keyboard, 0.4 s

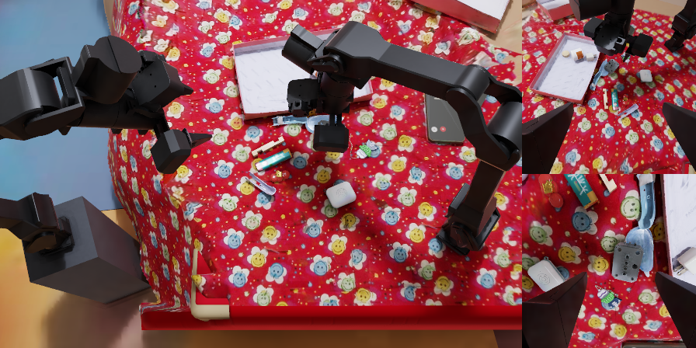R 118 829 426, -1 100 1, 10 -1 100, 65. L -116 649 348, 70 66 28, 38 -2 -93, 86. Camera 934, -2 94 35, 100 2 0

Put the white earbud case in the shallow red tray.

R> d19 f36 s89 q18
